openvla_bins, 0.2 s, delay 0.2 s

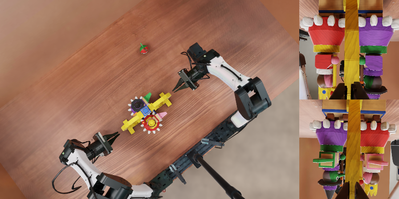R 118 -43 1133, -71 58 40, 61 79 -7, 5. L -145 155 1118, 73 -47 50, -58 -81 8, 5. Camera 1273, 0 -9 -100

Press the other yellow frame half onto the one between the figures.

128 128 128 128 128 128 16 128 128 128 128 128 128 13
